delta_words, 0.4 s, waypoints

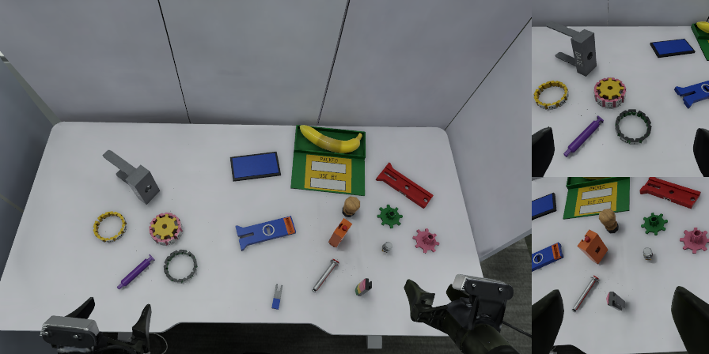R 306 685 133, -13 69 71, 97 23 -5, 76. L -245 706 102, 12 53 84, 99 -6 -11, 100. Camera 952, 2 89 46, 100 -2 0

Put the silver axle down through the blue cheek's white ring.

R left 5 down 6 away 10 tipnear 3 cw 1 tipleft 2 close 8
